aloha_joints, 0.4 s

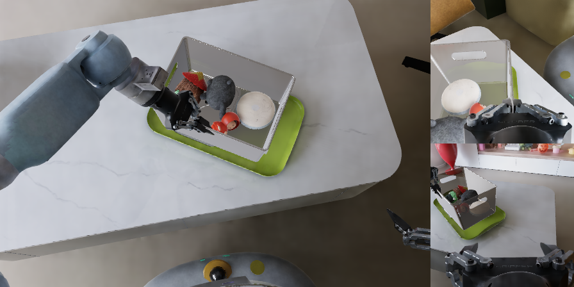R joints -145 74 87 133 42 -7 -38, 195 -385 242, 78 23 -59, 27 -96 -1, 104. L joints -7 -62 52 -70 -23 -3 71, 430 -49 132, -34 -61 -72, -83 55 -7, 3. Camera 117 2 1016, 31 -6 -95, -19 -98 0
[-0.116, -1.089, 0.905, -1.229, -0.407, -0.059, 1.238, 0.03, -2.527, 1.284, 1.513, 2.315, 0.737, -0.121, -0.657, 1.00]

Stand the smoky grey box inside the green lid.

[-0.127, -1.095, 0.946, -1.216, -0.439, -0.077, 1.216, 0.00, -2.527, 1.284, 1.513, 2.315, 0.737, -0.121, -0.657, 1.00]
